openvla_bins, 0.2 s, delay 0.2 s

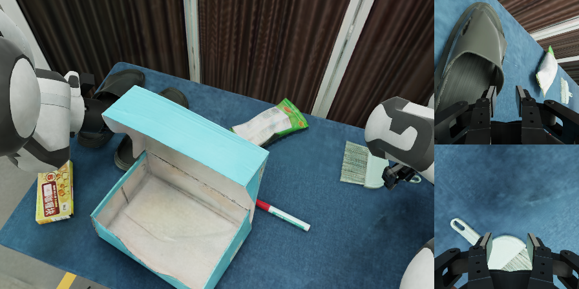R 401 75 861, 1 54 84, -90 37 -23, 42. L -183 -53 938, 75 7 66, 64 -34 -69, 25. Camera 859, 0 -54 -84

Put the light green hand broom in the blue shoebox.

128 128 128 128 128 128 126 128 128 128 128 128 128 74
